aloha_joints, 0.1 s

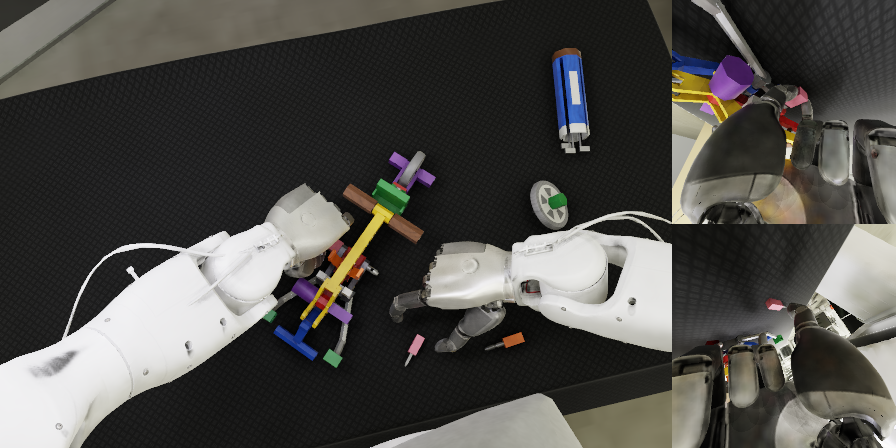R joints 67 -59 -14 103 -108 -7 17, 298 -77 41, -29 40 -87, -75 -66 -6, 56, tips -50 -65 199, -47 -132 200, -20 -77 100, 0 -78 94, 18 -84 82. L joints 88 -28 -36 83 -106 -13 -3, 454 22 24, 10 -13 -99, 72 -68 16, 15, tips -41 84 191, -41 109 192, -22 77 101, -3 78 96, 16 84 85. Camera 239 62 940, 25 -6 -97, -24 -97 0
[1.544, -0.497, -0.621, 1.453, -1.850, -0.236, -0.049, 0.16, -0.041, 0.084, 0.191, -0.041, 0.109, 0.192, -0.022, 0.077, 0.101, -0.003, 0.078, 0.096, 0.016, 0.084, 0.085, 1.173, -1.029, -0.237, 1.795, -1.877, -0.123, 0.303, 0.60, -0.050, -0.065, 0.199, -0.047, -0.132, 0.200, -0.020, -0.077, 0.100, 0.000, -0.078, 0.094, 0.018, -0.084, 0.082]

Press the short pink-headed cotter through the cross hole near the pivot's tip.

[1.544, -0.497, -0.621, 1.453, -1.850, -0.236, -0.049, 0.00, -0.041, 0.084, 0.191, -0.041, 0.109, 0.192, -0.022, 0.077, 0.101, -0.003, 0.078, 0.096, 0.016, 0.084, 0.085, 1.141, -1.047, -0.234, 1.821, -1.894, -0.147, 0.287, 0.62, -0.050, -0.065, 0.199, -0.047, -0.132, 0.200, -0.020, -0.077, 0.100, 0.000, -0.078, 0.094, 0.018, -0.084, 0.082]
